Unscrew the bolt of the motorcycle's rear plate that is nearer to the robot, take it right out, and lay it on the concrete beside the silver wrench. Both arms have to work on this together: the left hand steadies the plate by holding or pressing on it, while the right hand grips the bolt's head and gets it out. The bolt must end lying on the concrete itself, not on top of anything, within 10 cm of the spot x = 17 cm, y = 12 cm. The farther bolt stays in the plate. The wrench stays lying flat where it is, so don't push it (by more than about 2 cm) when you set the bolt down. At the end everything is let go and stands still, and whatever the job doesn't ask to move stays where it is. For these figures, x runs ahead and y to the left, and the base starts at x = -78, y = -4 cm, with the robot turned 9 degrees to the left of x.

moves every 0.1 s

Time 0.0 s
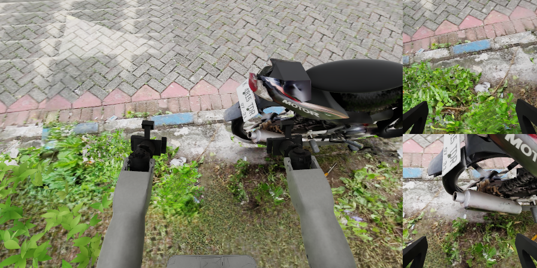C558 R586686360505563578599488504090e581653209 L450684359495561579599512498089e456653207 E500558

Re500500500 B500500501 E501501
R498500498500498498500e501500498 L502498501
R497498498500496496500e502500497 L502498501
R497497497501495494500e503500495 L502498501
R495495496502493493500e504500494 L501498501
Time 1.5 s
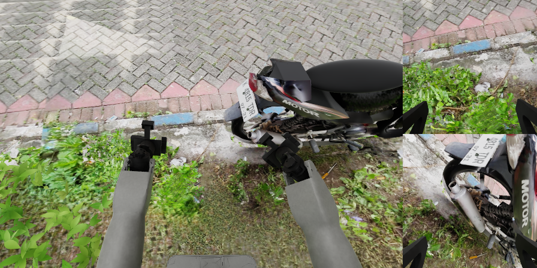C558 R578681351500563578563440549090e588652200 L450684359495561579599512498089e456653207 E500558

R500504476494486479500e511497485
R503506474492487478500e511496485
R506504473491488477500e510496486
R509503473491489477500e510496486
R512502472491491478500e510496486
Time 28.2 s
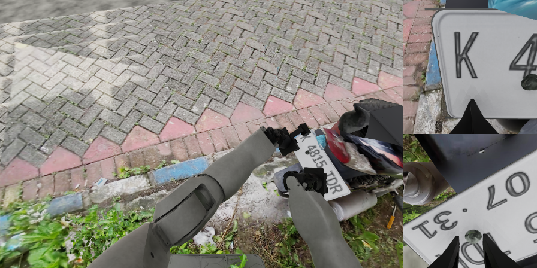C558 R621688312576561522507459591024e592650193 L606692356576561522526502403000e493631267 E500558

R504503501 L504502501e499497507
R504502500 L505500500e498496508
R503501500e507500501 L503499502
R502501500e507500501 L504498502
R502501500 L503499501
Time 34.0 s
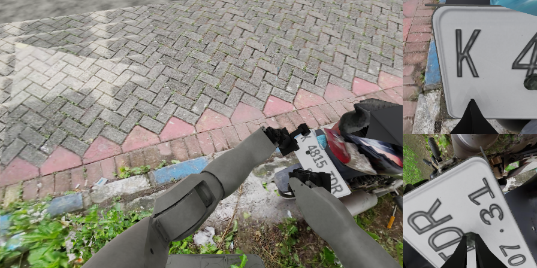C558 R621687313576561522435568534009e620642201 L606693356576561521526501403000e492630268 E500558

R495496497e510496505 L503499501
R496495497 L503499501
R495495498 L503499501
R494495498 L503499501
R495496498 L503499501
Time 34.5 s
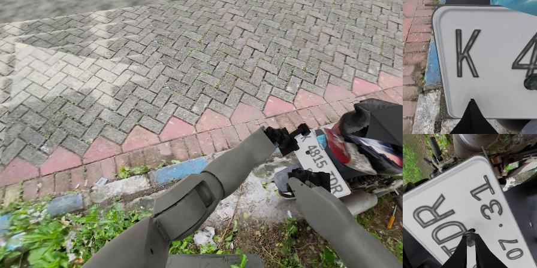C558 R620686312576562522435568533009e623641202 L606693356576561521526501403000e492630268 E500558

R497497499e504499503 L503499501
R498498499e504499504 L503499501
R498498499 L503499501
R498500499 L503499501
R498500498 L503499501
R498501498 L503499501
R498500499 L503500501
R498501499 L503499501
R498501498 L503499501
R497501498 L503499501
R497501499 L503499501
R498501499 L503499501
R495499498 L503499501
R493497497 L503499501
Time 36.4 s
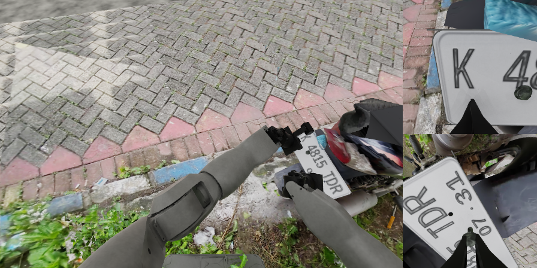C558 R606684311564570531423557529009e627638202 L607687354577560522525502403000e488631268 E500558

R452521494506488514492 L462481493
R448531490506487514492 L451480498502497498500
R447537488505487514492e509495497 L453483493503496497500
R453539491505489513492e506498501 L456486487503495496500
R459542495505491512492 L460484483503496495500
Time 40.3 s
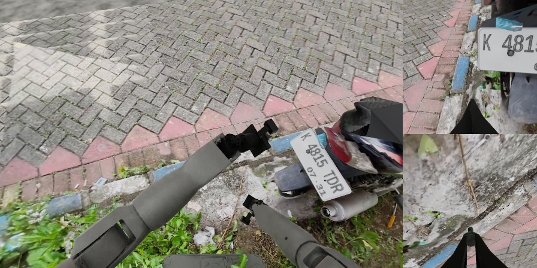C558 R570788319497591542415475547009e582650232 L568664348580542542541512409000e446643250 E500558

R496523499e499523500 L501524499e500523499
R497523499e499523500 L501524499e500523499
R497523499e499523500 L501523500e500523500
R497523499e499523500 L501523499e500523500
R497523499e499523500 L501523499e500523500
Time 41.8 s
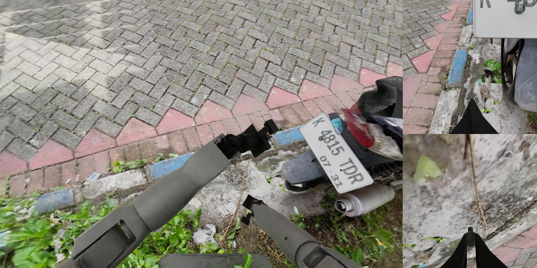C558 R570788318498591542415476547009e582650232 L569664348580542542541512409000e446643250 E500558

R498523500e499523500 L500523500e499523500
R497523500e499524500 L500523501e500523500
R497523500e499524500 L500523501e500523500
R497523499e499523500 L499523500e499523500
R497523499e499523500 L500523500e499523500
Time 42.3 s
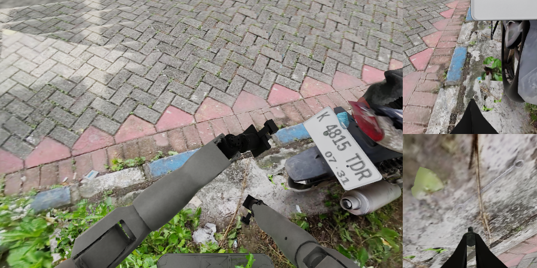C558 R570788318498591542415476547009e582650232 L569664348580542542541512409000e446643250 E500558

R498523500e499523500 L500523501e499523500
R498523500e499523500 L499523501e500523500
R497523500e499523500 L499522501e499523500
R497523499e499523500 L500523500e499523500
R497523499e499523500 L500523500e499523500
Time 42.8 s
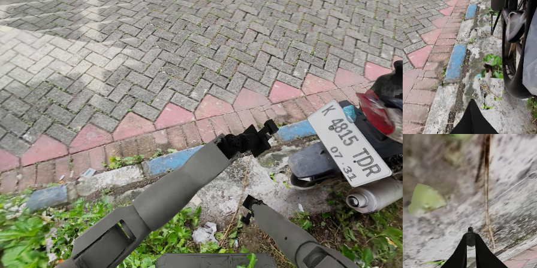C558 R570788318498591542415476548009e582650232 L569664348580542542541512409000e446643250 E500558

R498523500e499523500 L500523500e499523500
R499517500e500517500 L500517500e499517500
R499511500e500511500 L499511501e499511500
R500507500e500507499 L499506501e499507500
R500504501e501506498 L500504501e499506500
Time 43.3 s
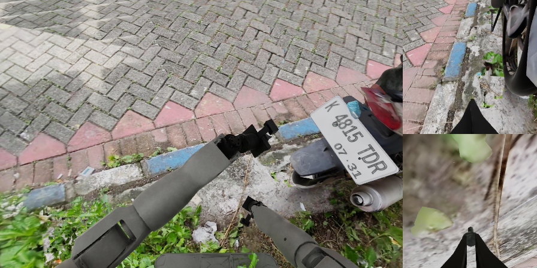C558 R569789317498591542415476548009e581650232 L568664348580542542541512409000e446643250 E500558

R499504502e501506499 L500505500e499506500
R501504500e501505500 L500504500e499505500
R501504501e502505499 L500504500e499505500
R500503502e502506498 L500505500e499506500
R501505501e502506498 L500505500e499506500
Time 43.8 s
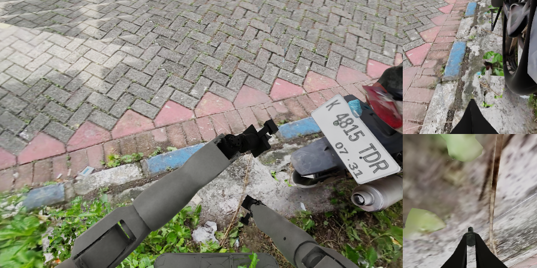C558 R568788318497591542415476547009e581650232 L568664348580542542541512409000e446643250 E500558

R502505500e501505499 L500505500e499505500
R503505499e502506498 L500504500e499505500
R499503501e502507496 L500504500e499506500
R498503502e502507498 L500505500e499506500
R501505500e501506499 L499505501e499505500
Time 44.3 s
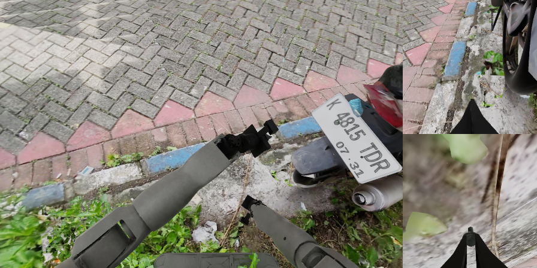C558 R569788318498591542415476548009e581650232 L569664348580542542541512409000e446643250 E500558

R503505499e502506499 L499505501e499506500
R501505500e502506499 L500505501e499506500
R502504501e501505500 L500505500e499505500
R502504500e502505498 L500503500e499504500
R501501502e502505497 L500502500e499504500
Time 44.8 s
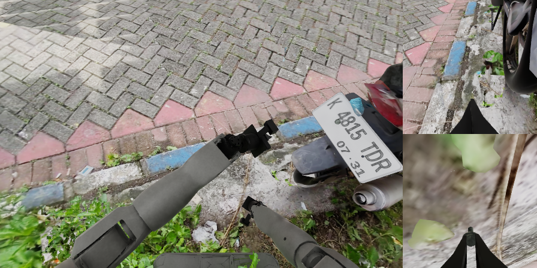C558 R569789317498591542416476548009e581650232 L569664348580542542541512409000e446643250 E500558

R499501502e502504498 L500502500e499503500
R501502499e501502500 Le499502500
R502502498e500501501 Le499501500
R502502498
R503502499
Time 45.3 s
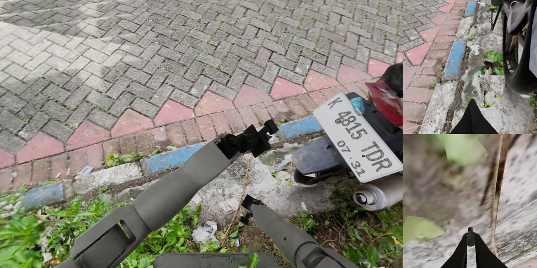C558 R568788318498590543416475548009e581651232 L569664348581542542541512409000e446643250 E500558

R502502500
R501502500
R501502500
R503502499
R503502499
R502502499
R502501500
R502501500
R502502500
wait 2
R502501499
R502501500
R501502500500500500522
R501501500500500500522
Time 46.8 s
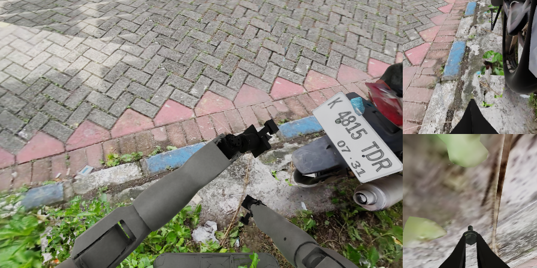C558 R568788318498590543416475548019e581651232 L569664347581542541541512409000e446643250 E500558

R501501500499500499519
R502502500
hold
hold
R501502499
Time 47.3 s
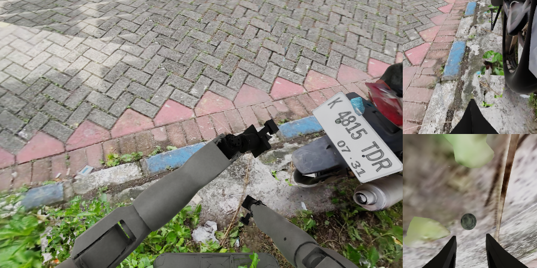C558 R569788318499591542416477548030e582651231 L569664347581542541541512409000e446643250 E500558

R501496498
R500490497
R500479496
R506476489
R507474487
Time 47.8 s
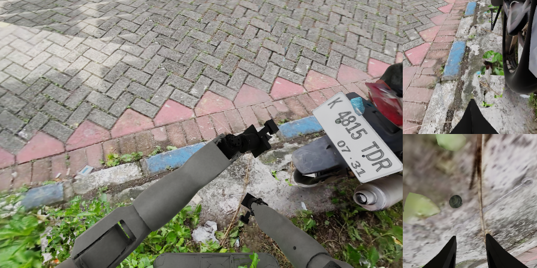C558 R567778318498591542415476547030e590651222 L569664347581542541541512409000e446643250 E500558

R506473488
R504477491
R501482494
R501493496
R502499498
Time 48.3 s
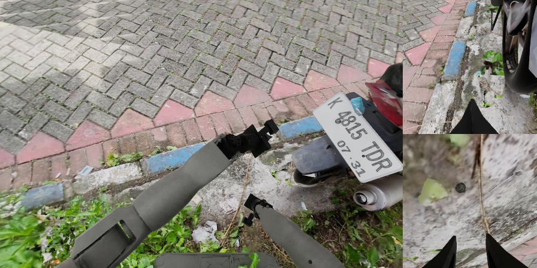C558 R568770314498591542415477547030e598650213 L569664347581542541541512409000e446643250 E500558

hold
hold
hold
hold
hold
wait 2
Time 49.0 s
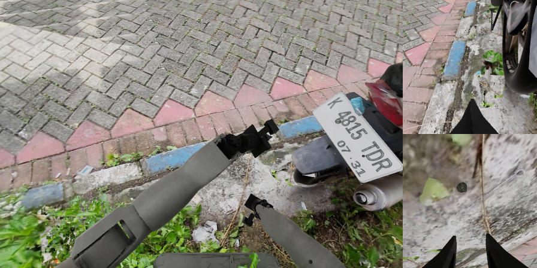C558 R569770314499591542415477548030e598650213 L569664347581542541541512409000e446643250 E500558

hold
hold
hold
hold
hold
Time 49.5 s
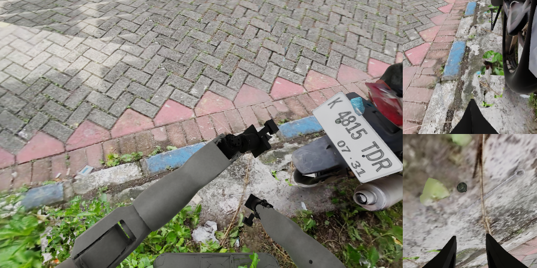C558 R569770314498591542415477548030e598650213 L569664347581542541541512409000e446643250 E500558

hold
hold
hold
hold
hold
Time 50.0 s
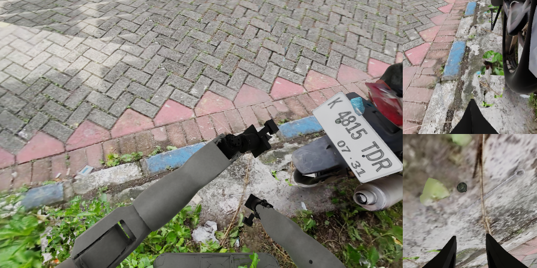C558 R569770314498591542415477548030e598650213 L569664347581542541541512409000e446643250 E500558

done
